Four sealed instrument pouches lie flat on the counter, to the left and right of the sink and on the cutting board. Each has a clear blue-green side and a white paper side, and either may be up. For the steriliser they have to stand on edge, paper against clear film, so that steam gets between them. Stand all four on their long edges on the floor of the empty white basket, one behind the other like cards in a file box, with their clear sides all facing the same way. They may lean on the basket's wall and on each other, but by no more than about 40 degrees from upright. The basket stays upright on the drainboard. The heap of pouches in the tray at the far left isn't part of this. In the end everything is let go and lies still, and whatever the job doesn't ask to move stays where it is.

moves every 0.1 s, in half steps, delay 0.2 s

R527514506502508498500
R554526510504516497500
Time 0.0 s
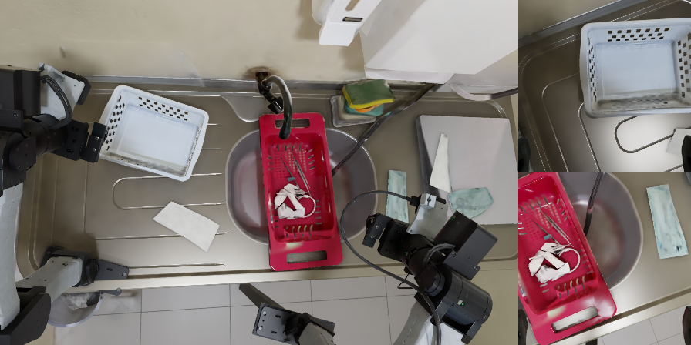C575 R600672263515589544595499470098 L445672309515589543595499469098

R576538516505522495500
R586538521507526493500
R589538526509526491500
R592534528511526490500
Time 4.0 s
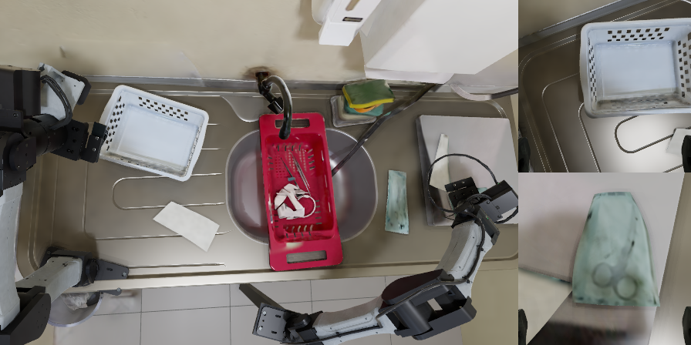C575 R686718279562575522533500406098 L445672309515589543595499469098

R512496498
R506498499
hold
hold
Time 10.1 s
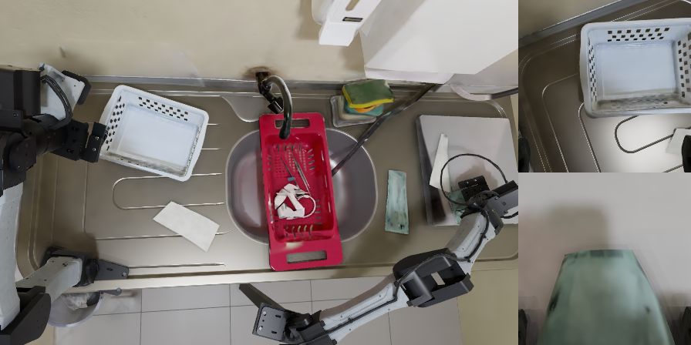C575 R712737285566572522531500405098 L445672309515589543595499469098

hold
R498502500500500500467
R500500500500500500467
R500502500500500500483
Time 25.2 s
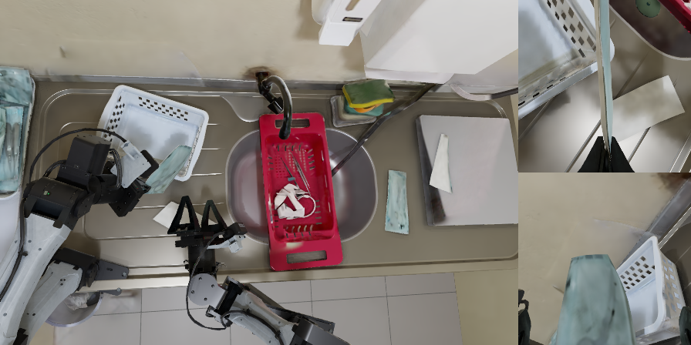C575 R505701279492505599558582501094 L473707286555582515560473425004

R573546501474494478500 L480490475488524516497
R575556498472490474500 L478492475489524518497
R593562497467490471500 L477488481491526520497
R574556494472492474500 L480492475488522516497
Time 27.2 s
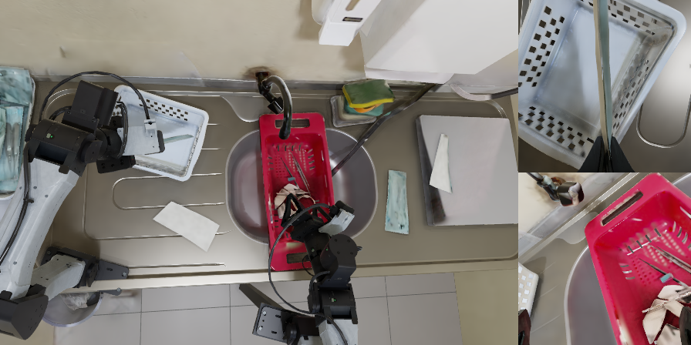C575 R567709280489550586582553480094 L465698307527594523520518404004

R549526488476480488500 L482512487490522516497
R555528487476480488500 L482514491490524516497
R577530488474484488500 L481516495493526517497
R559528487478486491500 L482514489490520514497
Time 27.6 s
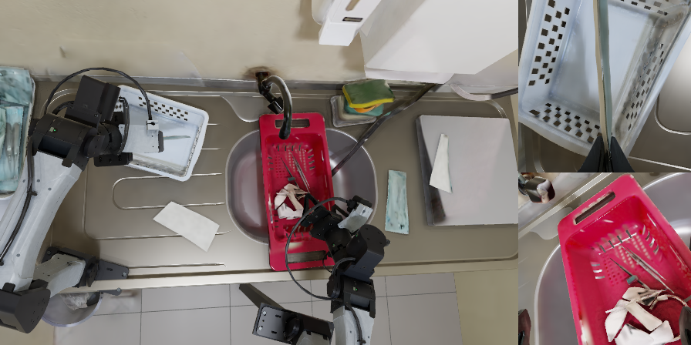C575 R578710280490559580587545478094 L463699310521594526510524403004

R552526486478484491500 L482516491492520515497
R556526485476482492500 L481518493492522515497
R575526488474484490500 L480522499495524519497
R560526484476488492500 L482522491490520516497
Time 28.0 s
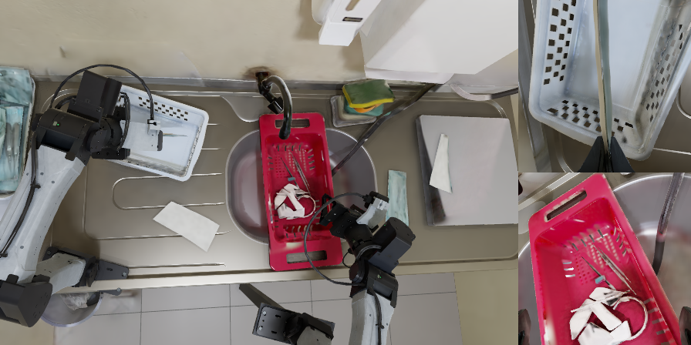C575 R590711280491566575590537478094 L461699315516594530498530405004

R554530481477486494500 L482526491490522516497
R557530479475486494500 L481530493491522518497
R578530482472488492500 L479536497491524520497
R560530480477490496500 L482536487486520516497
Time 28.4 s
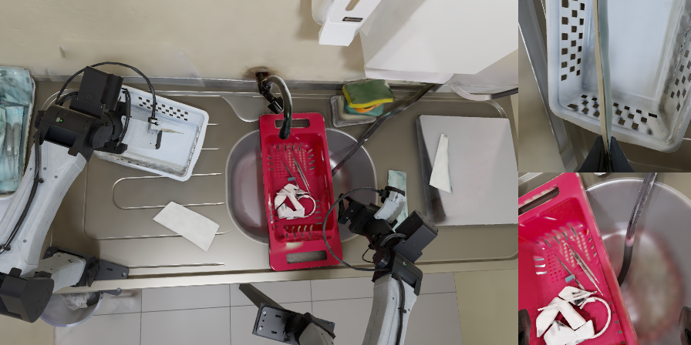C575 R602712281493573568594529479094 L459700320511593535487537408004

R557532479475488496500 L484536474482514511497
R563534476473488494500 L488532465479510505497
R581534477468490493500 L489530459476506504497
R563534474473494494500 L491530457476504502497
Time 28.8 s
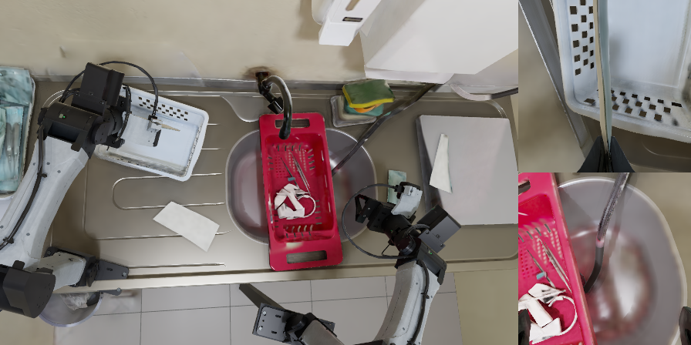C575 R614712282494578563596521482094 L458701324507591540477541411004

R558536471471492495500 L493530455474504502497
R562536470469492495500 L493530457476502502497
R579536473469492495500 L496524460478502501497
R564538470471494498500 L499516466482502501497
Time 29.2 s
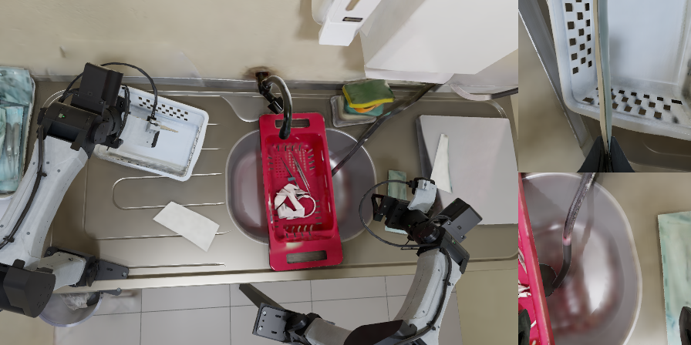C575 R626713282498583556598513485094 L457702324507592539476539411004

R549540466472496500500 L498510474486502500497
R537538466474496502500 L499506482492500499497
R536536470476496502500 L499500492
R533536468478498503500
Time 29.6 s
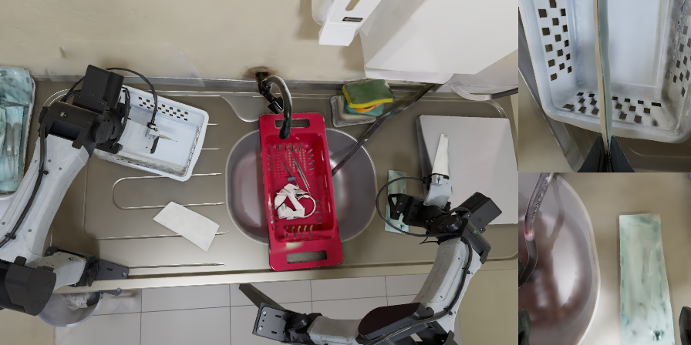C575 R637714283502587549599505487094 L457704320507595531475532409004

R526536470479498505500
R520534471481498507500
R516534471483500507500 L500496502
R514534471483500509500 L500496502
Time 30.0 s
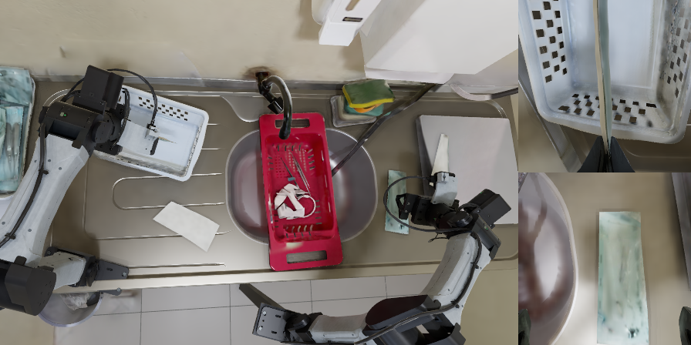C575 R643714282505589545599500489094 L457705319507595530475531408004

R516536471483502509500
R518534473483502509500
R512536472483502509500
R504534471485502510500
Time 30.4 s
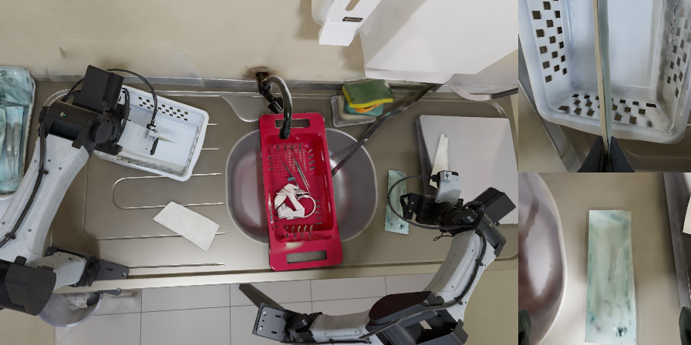C575 R646714282506590543600498490094 L457705319507595530475531408004

R498534472487502510500
R498532472488502512500
R498532474488502512500
R498532474488502512500
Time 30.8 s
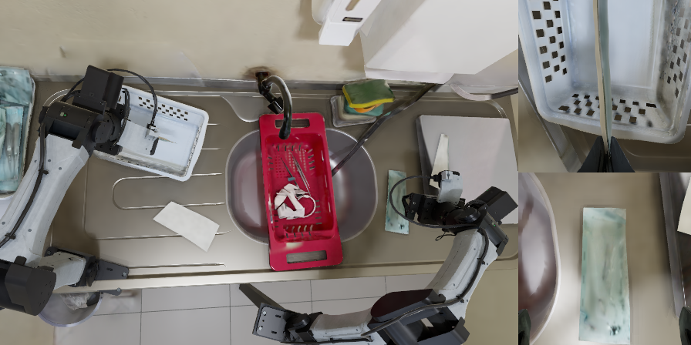C575 R647715282506591541600497491094 L457705319507595530475531408004

R497528478489502510500
R496518485493502507500
R495506493
R498502498
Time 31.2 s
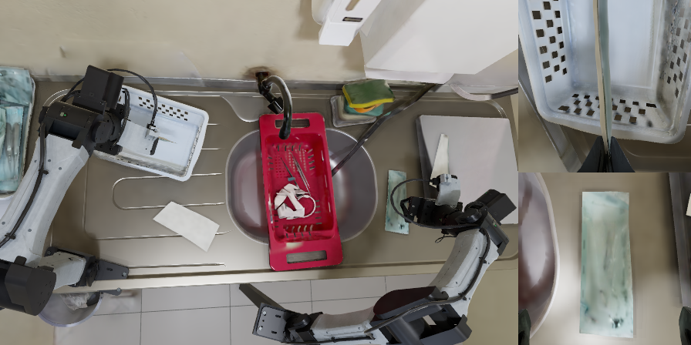C575 R647718279503593537599501490094 L457705319507595530475531408004

hold
hold
hold
hold
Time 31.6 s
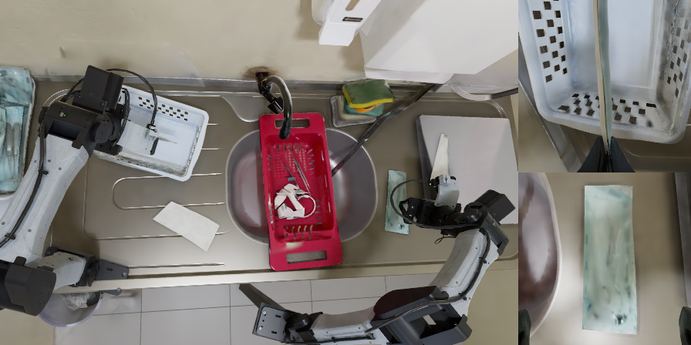C575 R647719279502593536599502490094 L457705319507595530475531408004

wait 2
R506530509492500499500 L497526492
R509558517482500501500 L493550483
R512578522476500502500 L493570479
R505580521478500501500 L494566485
R499564516484500499500 L498554498506500499497
R500546512489502498500 L499542504508500499497
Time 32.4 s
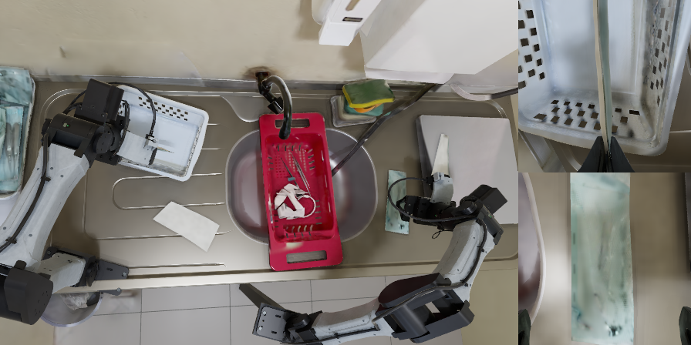C575 R649731280499597526599503490094 L455714314506596527475527407004

R506536511493502495500 L499534506508500499497
R504534512495502497500 L501528506508500499497
R502532512 L499524506508500499497
R498520512 L499514508506500499497
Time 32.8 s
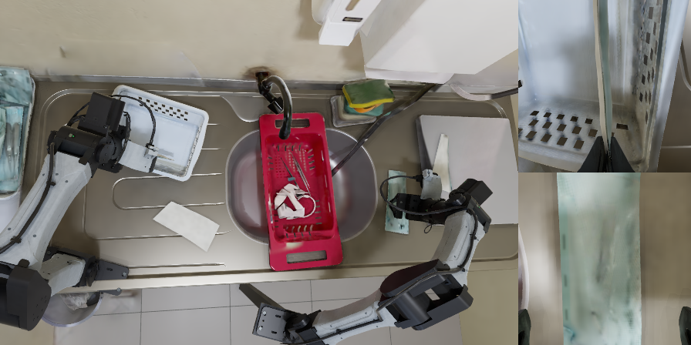C575 R649737281500598521599503490094 L455720312506596527475528407004

R496516511 L499512504
R493518507 L498512502
R491522506 L497518496
R488526504 L497520496
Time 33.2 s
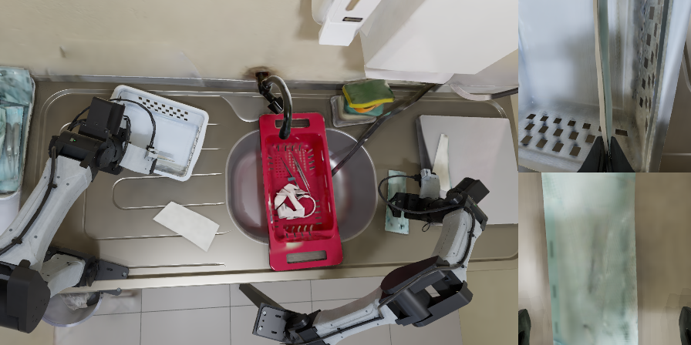C575 R651739282501598521599501489094 L455722312507595529475530408004

R486528502 L497520496
R488524504 L498514500
R488518504 L498508502
R488514504 L501504506
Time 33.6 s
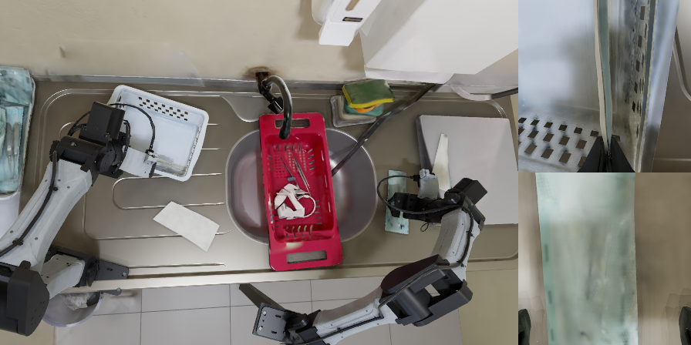C575 R651741282501598521599501489094 L454725311507595529475530408004

R488512504 L499504504
R488512504 L499504504
R488510502 L498506502
R492506501 L498504502
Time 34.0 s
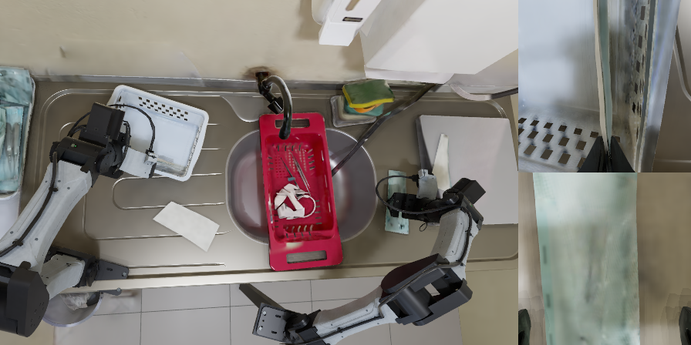C575 R650742282501598521599501489094 L454725311507595530475530408004

R498504498 L498504502
hold
L498508500
L498514500
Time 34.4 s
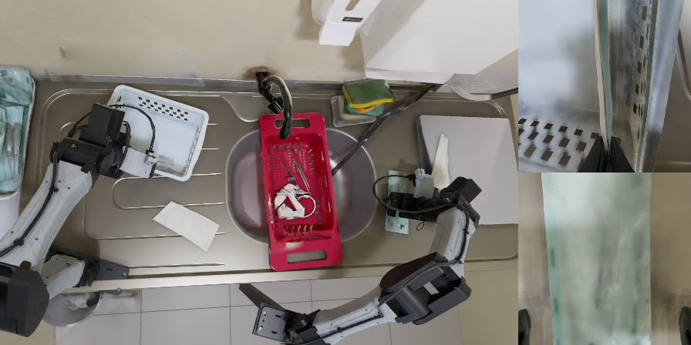C575 R649743282501598521599501489094 L454725311507595530475531408004

L500516498
L500518500
L500520502
L500518502
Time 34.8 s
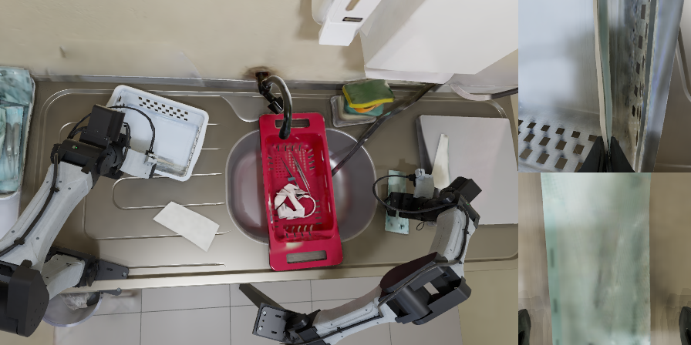C575 R649743282501598521599501489094 L454727311507595531475531408004

L500520502
L500522502
L500524502
L500500500500500500497
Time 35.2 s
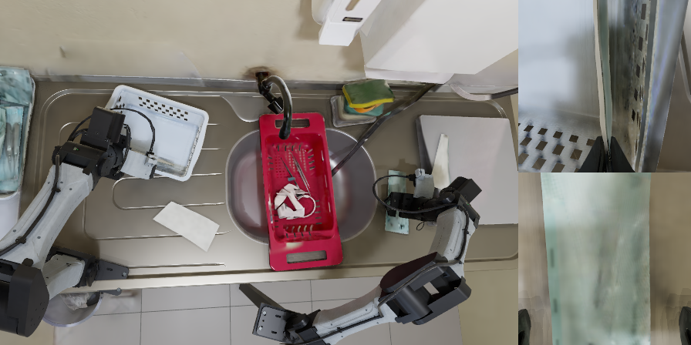C575 R649743282501598521599501489094 L454729311507595532475532409004

L500500500
hold
hold
R498506500
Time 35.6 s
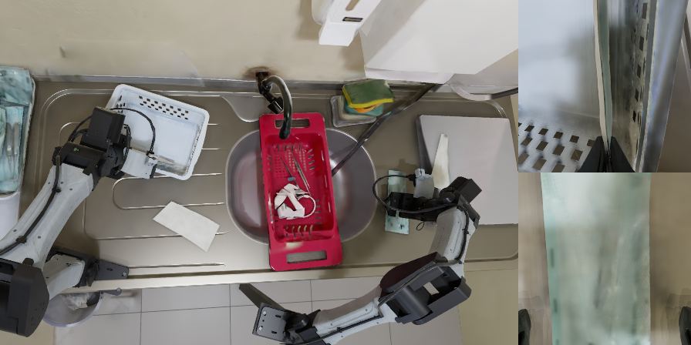C575 R649743282501598521599501489094 L454729312508594533475534409004

R496512501
R496514501
R498516500
R500516502
R500518502
R500500500
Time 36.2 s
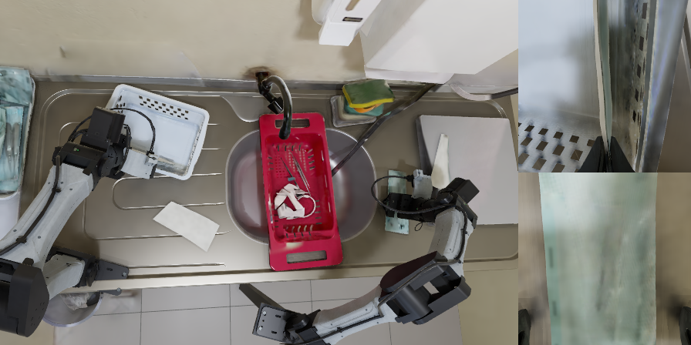C575 R649745282501598520599502489094 L454729312508594533475534409004

R500500500
hold
hold
R498500498500500500460
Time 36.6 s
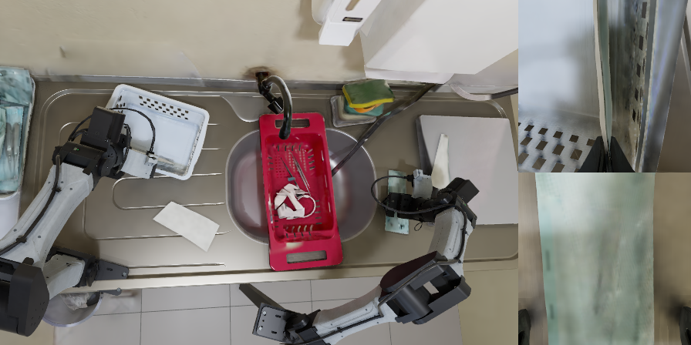C575 R649745282501598521599501489094 L454729312508594532475533409004

R498500498500500500460
R498500498500500500479
hold
hold
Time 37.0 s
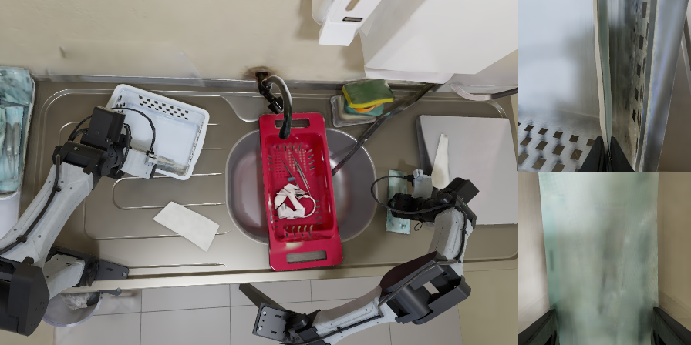C575 R649745282501598521599501489058 L454729312508594532475533409004

hold
R498500498500500502506
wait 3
R498470500500500502504 L500500500502500500514
R498440500 L500500500502500500505
R500410502
R505412507
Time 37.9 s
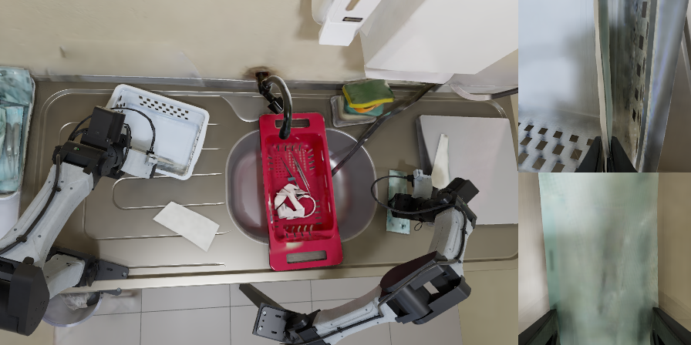C575 R649745282501598520599501489057 L454729312507594532475533409009

R485406508508500499500
R460406502511500502500
R448400502513500504500
R428414505515500508500 L498476488
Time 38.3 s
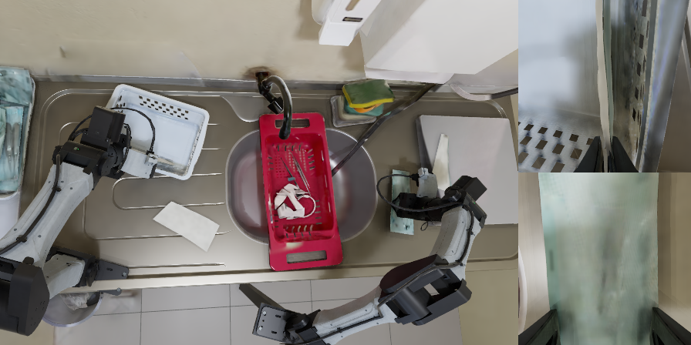C575 R648738281498598518599504489057 L454729312507594532475533409007

R414434506518500511500 L497452478
R403454503519500515500 L493428469
R433462509516502510500 L494436477
R440458516519502507500 L503444479495494495500
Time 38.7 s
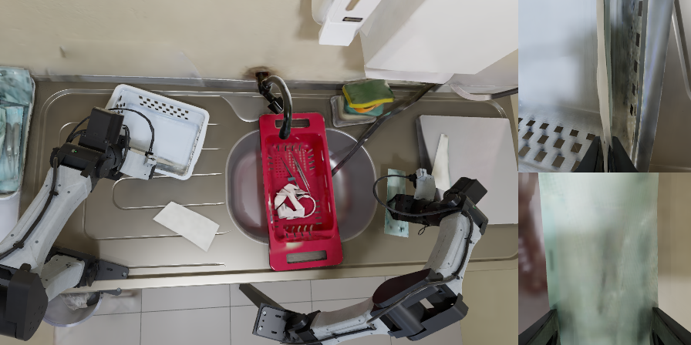C575 R636729279493597522599510489057 L454726310507594533475534409007

R438456518521502507500 L511458478489488492500
R421456513522502511500 L517454477486484488500
R442454517521502505500 L515462481488486488500
R440454520523502506500 L521472478488484486500
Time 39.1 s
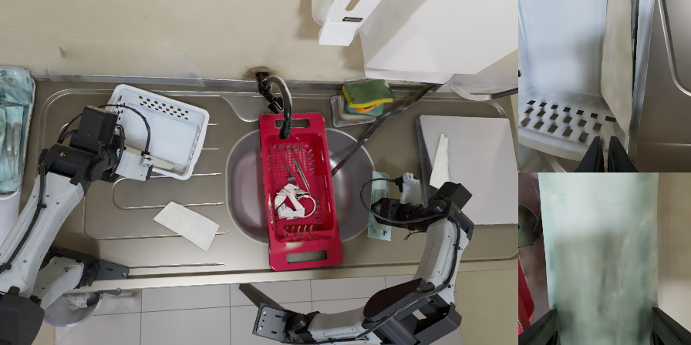C575 R624729277485596524598518489057 L453717308508594533480534408007

R436456520523502506500 L525480476485482484500
R421458515524502510500 L530478475485480480500
R442458519521502507500 L525480482487484484500
R443458521524502508500 L525478482487482484500
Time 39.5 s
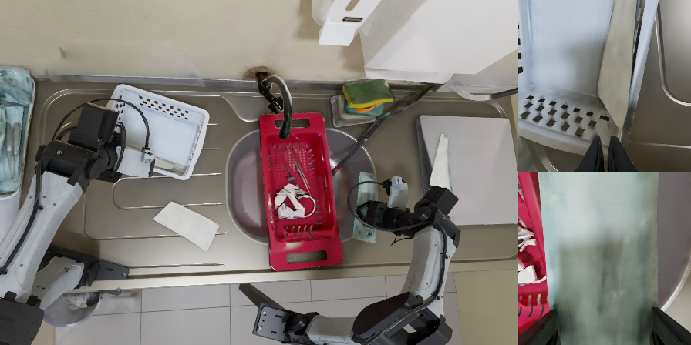C575 R612727276480594529596524489057 L455713306510595530490531405007

R438460520524504508500 L527478481487482482500
R419462515524502512500 L531476479485478480500
R438460518522502509500 L526482484487484484500
R441456524524502508500 L528480483487482484525
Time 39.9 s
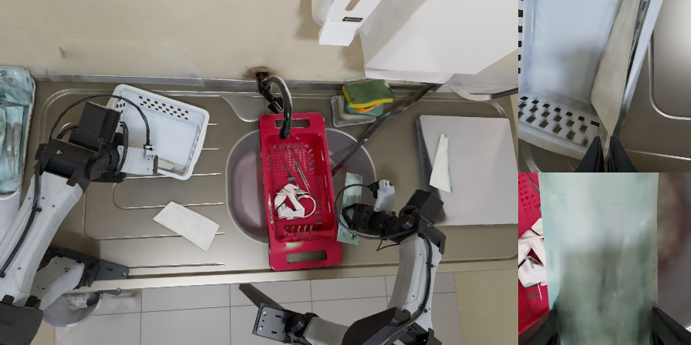C575 R601725274474591533595531489057 L458711304514595527501527404007

R437460522524504510500 L529480481485482482525
R419462515524502512500 L531476481485478480513
R440460518522502511500 L526482484487484484500
R441458522524504510500 L528482483487482484500
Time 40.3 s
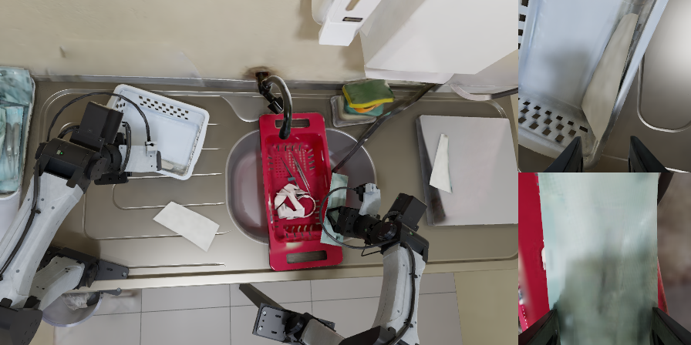C575 R589724274469588537593537490057 L461708302518595524512522403031

R437460522524504512500 L529480481487482482500
R415462515525502514500 L531474481487480480500
R438458520522502511500 L526476484489484483500
R441456524524504510500 L528474483489482482500
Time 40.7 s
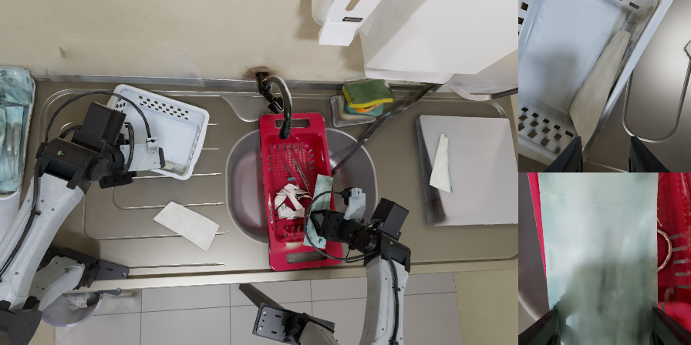C575 R576722272463583542590544492057 L464706300522595521524515404031

R437458526524506512500 L530472483489482482500
R418460519525504516500 L531470481487480480500
R439458522522504513500 L526472484491484481500
R442454529525504514500 L526472484491482481500
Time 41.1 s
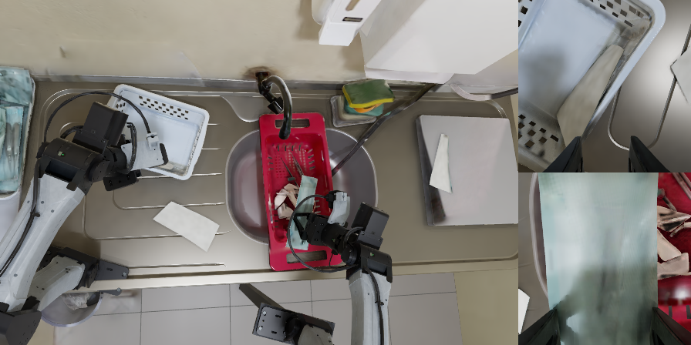C575 R566721271460580545587548493057 L466705298526595519533509406031

R436456532525506514500 L527470481489482482500
R417458527527504516500 L531466479489480480500
R440456528524504512500 L528468483491484481500
R445452537526508512500 L527468481491482481500
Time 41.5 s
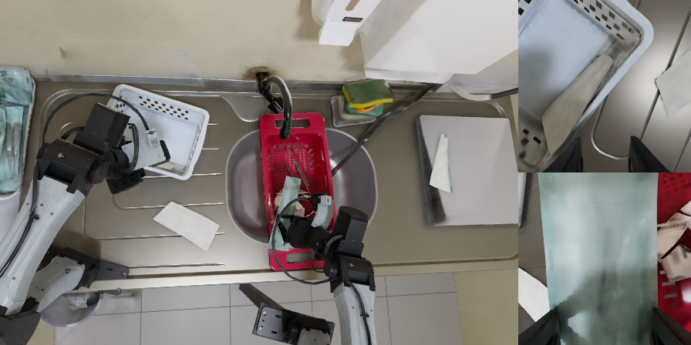C575 R554720270454575548584554495057 L469703296530594516542502409031

R440452542529510514500 L527466481491482479500
R423454539529508514500 L531464481491480479500
R443452537526510512500 L526466484493484483500
R447444547529512514500 L526466484493484481500
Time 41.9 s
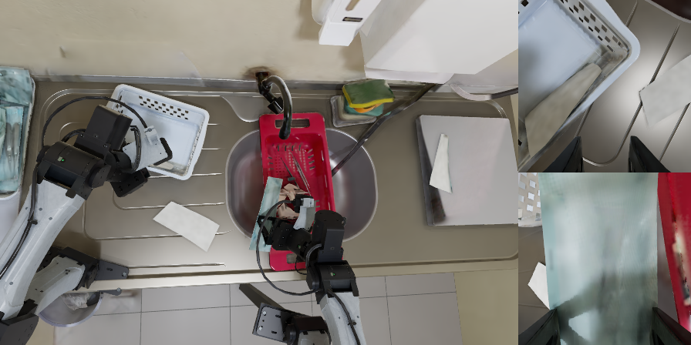C575 R542720270449570550580560498057 L472701294535592515551495414031

R439444550531514515500 L528466483491482479500
R420444547533510517500 L529464481490478477500
R440446546529510516500 L526468486493484483500
R443446552529514518500 L526466486493484481500
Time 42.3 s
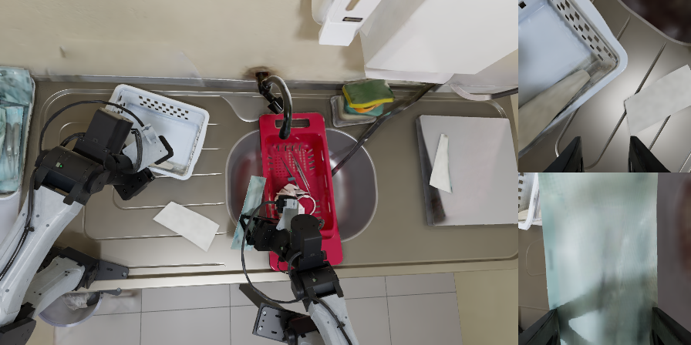C575 R531719271446566552577564500057 L474698292540590515559487420031

R434444553529514520500 L528466487493482481500
R415444552532510521500 L532462487490480477500
R435444547529510520500 L529466489495484481500
R439438552532514521500 L529470493495482481500
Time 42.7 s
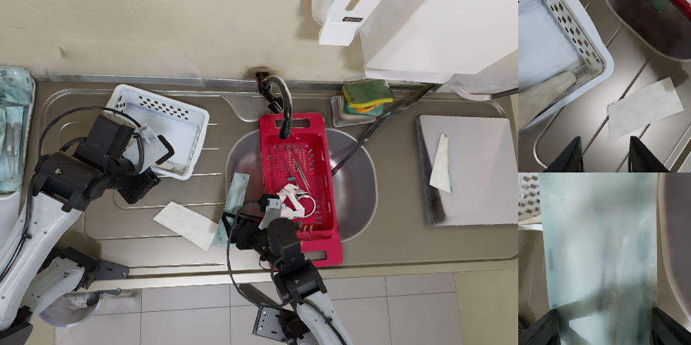C575 R520719272443561555574568502057 L477696290544589514565479427031

R431432551532514523500 L530472497495482479500
R417434550532510525500 L532476497495480479500
R431434547530510524500 L526482498495484481500
R439420552532512525500 L526492496495486483500
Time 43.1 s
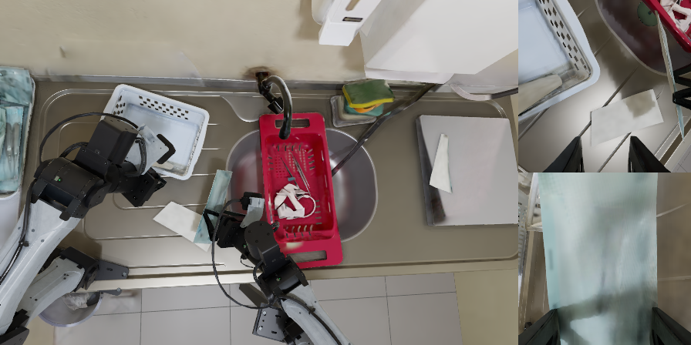C575 R510719274441556558571571504057 L480694289548586515570472435031

R443412552532512525500 L522498500496488485500
R441410550532510525500 L522500500496490486500
R447414547530508524500 L521496503498492486500
R454418544528508522500 L519494503498494488500
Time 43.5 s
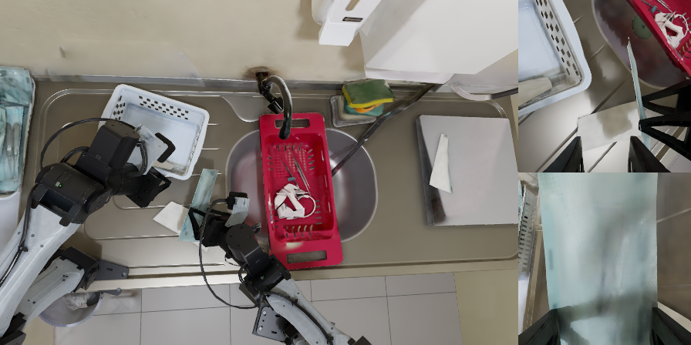C575 R502720276439551561568573505057 L482694288552584517574466442031

R460420541527508520500 L516494501500496488500
R464422538525508520500 L516494501500496490500
R465424536525506520500 L516496499500498490500
R465426536523506519500 L516494499501498492500
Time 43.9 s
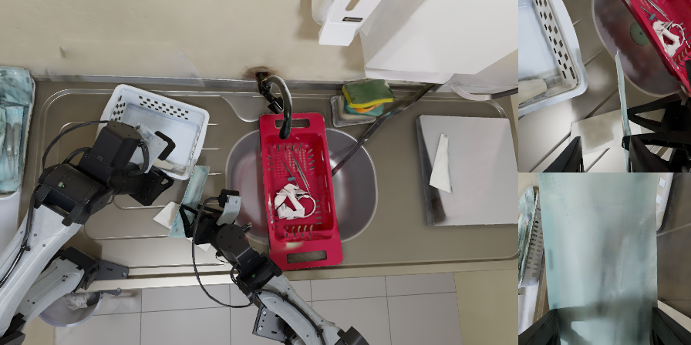C575 R497719277438547563566575507057 L484695289554583517576462447031

R463426534523506519500 L514494500501498492500
R467426534523506519500 L512492500503500491500
R474428530523506517500 L510494500503500493500
R480430529521506517500 L510492498503502493500
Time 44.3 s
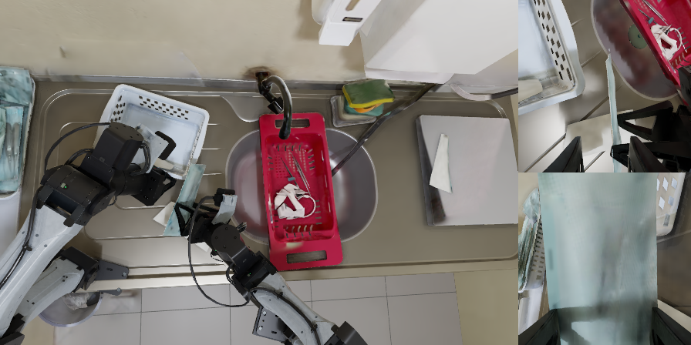C575 R494718278438545564564576509057 L485695289555582518576460450031

R482430529521506515500 L508492499503502493500
R482432527521504515500 L508492499503504495500
R482432527521504515500 L506496499
R483440523518504513500 L504498499
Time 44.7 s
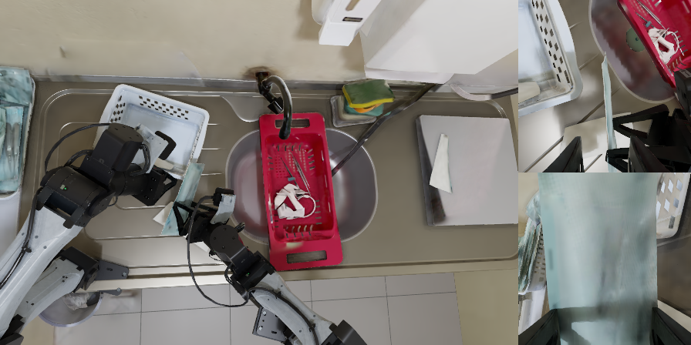C575 R494718279438544565564577509057 L485695289556581518576459449031

R488458516514502510500
R495478507507502505500
R498492502
hold
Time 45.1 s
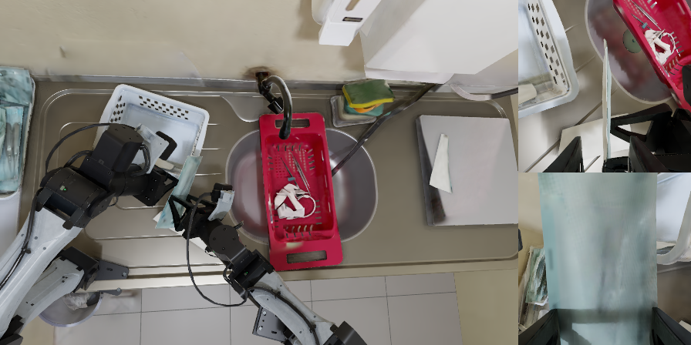C575 R491710282437535569559579514057 L486694289557580518575458449031

hold
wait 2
L511514504
L519526507
L524534510
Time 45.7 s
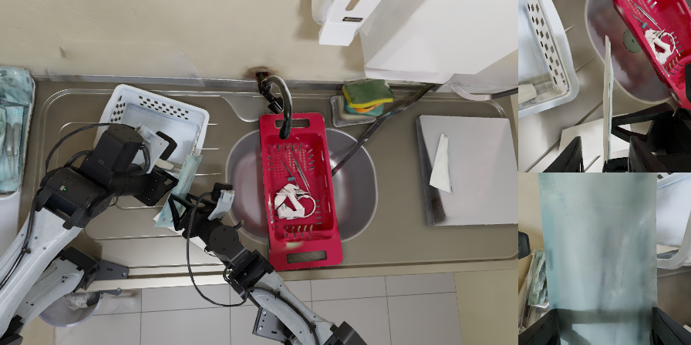C575 R491710282437534570559580514057 L486694289558580518574458448031

L523536515
L519528517500494502500
L515524518500494502500
L511520517500492502500
